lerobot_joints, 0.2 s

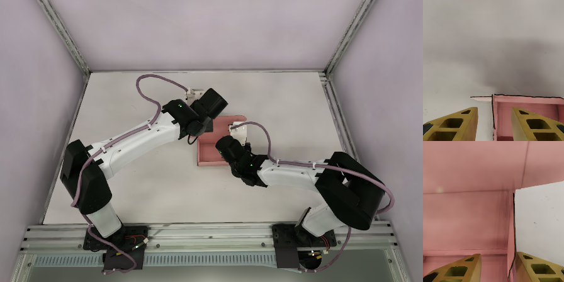R joints 51 89 39 9 40 31, 320 -84 103, 86 4 -50, 2 -100 -5, 26. L joints -48 101 90 -52 -30 -44, 341 42 190, 63 4 -78, 5 -100 -2, 25. Camera -112 -3 852, 49 -1 -87, -1 -100 0
{"right_j1.pos": 50.6, "right_j2.pos": 89.0, "right_j3.pos": 39.3, "right_j4.pos": 8.8, "right_j5.pos": 40.2, "right_j6.pos": 31.4, "right_grip.pos": 28, "left_j1.pos": -48.5, "left_j2.pos": 101.2, "left_j3.pos": 89.5, "left_j4.pos": -51.9, "left_j5.pos": -30.0, "left_j6.pos": -44.3, "left_grip.pos": 27}

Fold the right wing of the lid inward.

{"right_j1.pos": 52.1, "right_j2.pos": 88.2, "right_j3.pos": 39.1, "right_j4.pos": 3.0, "right_j5.pos": 43.3, "right_j6.pos": 34.0, "right_grip.pos": 28, "left_j1.pos": -48.7, "left_j2.pos": 100.6, "left_j3.pos": 91.2, "left_j4.pos": -54.6, "left_j5.pos": -29.6, "left_j6.pos": -44.5, "left_grip.pos": 28}
